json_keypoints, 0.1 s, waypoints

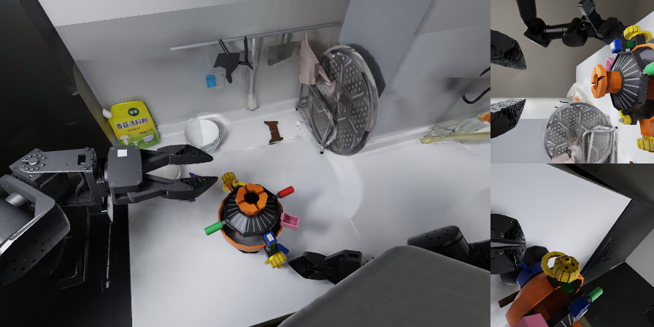R 285 -83 55, 46 80 -37, 74 -12 66, 0. L 418 73 355, 0 -97 -26, 100 0 0, 40. Camera 143 81 766, 54 -15 -83, -26 -97 0
{"right": {"points": [229.3, -179.9, 100.3, 277.4, -82.2, 48.8, 292.3, -84.6, 62.0]}, "left": {"points": [419.1, 188.7, 385.4, 448.4, 72.6, 354.6, 388.5, 72.8, 354.8]}}

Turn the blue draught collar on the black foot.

{"right": {"points": [245.1, -157.0, 87.2, 292.4, -59.0, 35.7, 307.3, -61.4, 48.8]}, "left": {"points": [418.9, 188.0, 385.4, 449.0, 72.1, 354.3, 389.0, 72.0, 354.5]}}
